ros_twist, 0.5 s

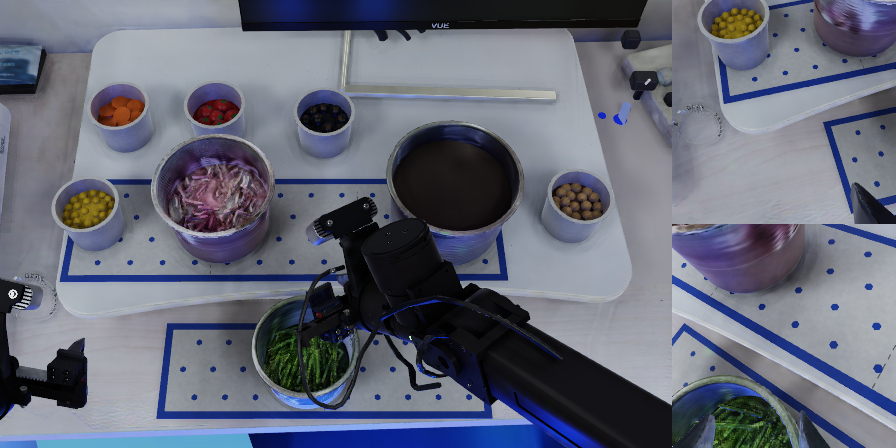R 362 -7 88, 50 54 -68, 54 -81 -24, 40. L 289 285 134, 74 -16 -65, -20 -98 1, 87. Camera -2 -2 857, 50 -2 -86, -2 -100 1

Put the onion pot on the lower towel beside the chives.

right_twist: {linear: {x: 0.050, y: 0.116, z: 0.058}, angular: {x: -0.26, y: -0.32, z: 0.40}}
right_gripper: {position: 0.040}
left_twist: {linear: {x: 0.000, y: 0.000, z: 0.000}, angular: {x: 0.00, y: 0.00, z: 0.00}}
left_gripper: {position: 0.088}
